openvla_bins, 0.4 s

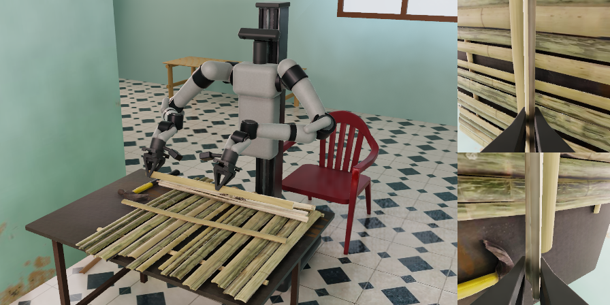R -295 82 1847, -24 96 -14, -41 -23 -88, 12. L -36 122 1717, -35 93 -9, 40 23 89, 7. Camera 831, 0 -94 -34

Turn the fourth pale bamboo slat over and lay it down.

125 143 131 112 124 135 13 125 142 130 110 124 136 0
